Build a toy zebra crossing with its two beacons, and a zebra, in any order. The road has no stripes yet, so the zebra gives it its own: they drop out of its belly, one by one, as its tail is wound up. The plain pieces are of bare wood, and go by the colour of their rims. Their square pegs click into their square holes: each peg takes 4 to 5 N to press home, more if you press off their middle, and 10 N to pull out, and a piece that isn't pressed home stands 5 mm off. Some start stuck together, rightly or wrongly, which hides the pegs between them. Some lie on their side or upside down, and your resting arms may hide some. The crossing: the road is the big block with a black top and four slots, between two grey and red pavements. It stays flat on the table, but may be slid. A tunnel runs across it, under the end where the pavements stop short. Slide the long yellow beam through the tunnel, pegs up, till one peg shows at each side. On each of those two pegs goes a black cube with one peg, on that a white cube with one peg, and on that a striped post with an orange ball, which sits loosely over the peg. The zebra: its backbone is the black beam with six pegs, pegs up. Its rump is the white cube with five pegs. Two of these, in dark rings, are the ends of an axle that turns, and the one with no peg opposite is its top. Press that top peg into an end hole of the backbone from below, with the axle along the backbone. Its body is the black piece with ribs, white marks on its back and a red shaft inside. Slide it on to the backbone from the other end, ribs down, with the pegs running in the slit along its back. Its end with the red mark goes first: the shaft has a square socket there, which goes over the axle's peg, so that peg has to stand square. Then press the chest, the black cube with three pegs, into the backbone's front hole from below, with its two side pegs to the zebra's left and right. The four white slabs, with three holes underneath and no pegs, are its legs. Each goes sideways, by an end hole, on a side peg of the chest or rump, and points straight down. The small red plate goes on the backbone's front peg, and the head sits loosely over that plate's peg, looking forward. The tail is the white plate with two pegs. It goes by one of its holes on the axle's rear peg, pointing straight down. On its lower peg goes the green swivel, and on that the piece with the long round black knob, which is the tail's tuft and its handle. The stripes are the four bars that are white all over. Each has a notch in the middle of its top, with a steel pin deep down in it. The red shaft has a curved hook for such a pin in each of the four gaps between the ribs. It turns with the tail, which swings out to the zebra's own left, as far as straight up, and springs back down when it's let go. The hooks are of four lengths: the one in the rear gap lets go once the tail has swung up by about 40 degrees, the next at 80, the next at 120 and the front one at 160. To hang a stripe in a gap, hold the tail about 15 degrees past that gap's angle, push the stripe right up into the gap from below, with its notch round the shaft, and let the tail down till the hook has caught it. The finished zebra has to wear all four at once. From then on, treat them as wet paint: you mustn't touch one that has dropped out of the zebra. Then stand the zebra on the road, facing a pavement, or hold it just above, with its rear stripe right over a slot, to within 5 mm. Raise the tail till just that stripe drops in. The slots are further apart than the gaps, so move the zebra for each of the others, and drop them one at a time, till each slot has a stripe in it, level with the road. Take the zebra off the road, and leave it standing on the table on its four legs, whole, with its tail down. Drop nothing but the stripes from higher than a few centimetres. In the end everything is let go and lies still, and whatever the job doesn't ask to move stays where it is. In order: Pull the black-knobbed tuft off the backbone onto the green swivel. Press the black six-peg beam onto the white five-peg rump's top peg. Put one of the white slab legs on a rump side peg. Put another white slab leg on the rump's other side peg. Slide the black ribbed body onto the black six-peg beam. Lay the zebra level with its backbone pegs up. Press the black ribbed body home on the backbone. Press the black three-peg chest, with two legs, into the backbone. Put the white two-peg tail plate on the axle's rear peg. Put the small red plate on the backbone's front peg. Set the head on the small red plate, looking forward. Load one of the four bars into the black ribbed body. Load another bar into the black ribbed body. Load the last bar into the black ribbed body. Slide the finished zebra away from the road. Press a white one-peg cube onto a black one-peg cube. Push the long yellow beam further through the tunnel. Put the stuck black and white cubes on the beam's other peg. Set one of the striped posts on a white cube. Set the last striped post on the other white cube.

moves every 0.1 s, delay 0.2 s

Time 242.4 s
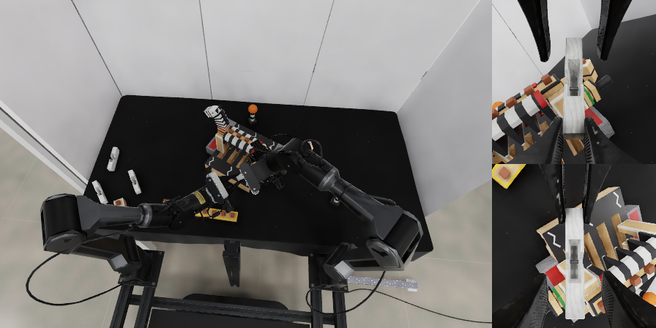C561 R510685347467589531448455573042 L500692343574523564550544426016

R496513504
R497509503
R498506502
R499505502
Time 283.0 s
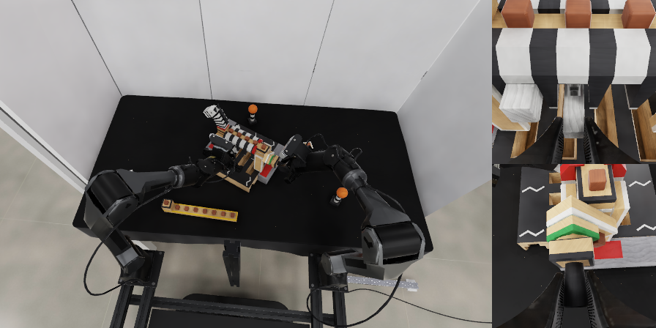C561 R533701360445577533552501585017 L492713377537562569588500452015

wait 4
L500500500499500501490
L500499500
L500498500
L500495499
L500492500
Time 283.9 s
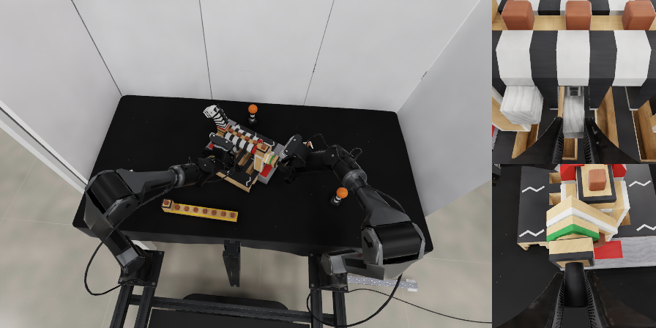C561 R533701360445577533552501585017 L492713377537563568588501452015

L500489500500501500490
L500485500
L500483499
L501482499
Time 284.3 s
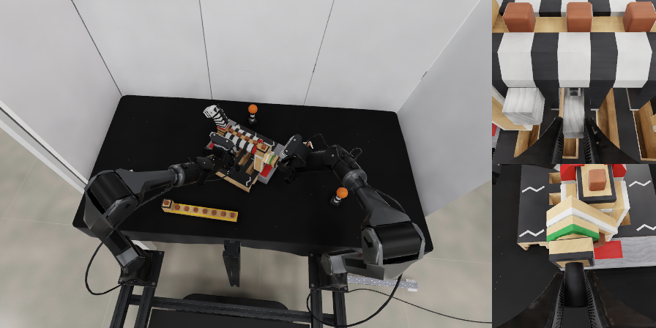C561 R533701360445577533552501585017 L492711377536564568588501452015

L501483499500501498490
L500484499502500497490
L500487499502500498490
L500491499
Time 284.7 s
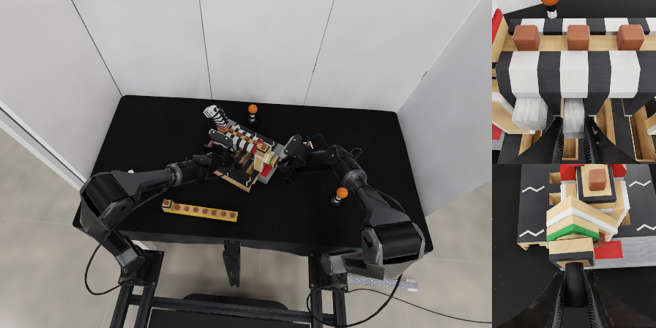C561 R533701360445577533552501585017 L492708377537563568588501452015

L500494500
L500494500
L500494500
L500495500
L500497500
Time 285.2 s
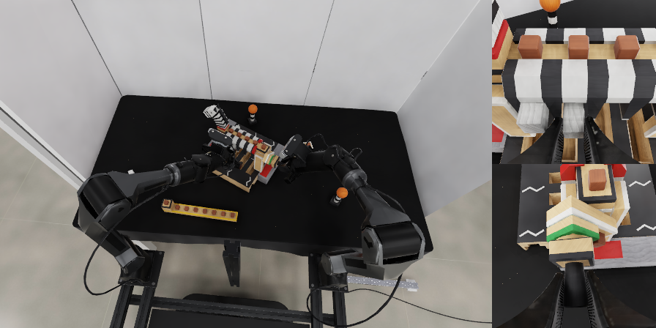C561 R533701360445577533552501585017 L492706377538562569588500452016

hold
hold
hold
L500497500499501500490
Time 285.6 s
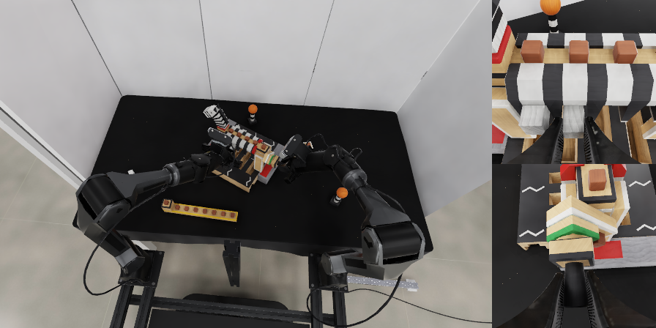C561 R533701360445577533552501585017 L492705377538562569588500452016

L500495500501501499490
L500495500
L501498500
hold
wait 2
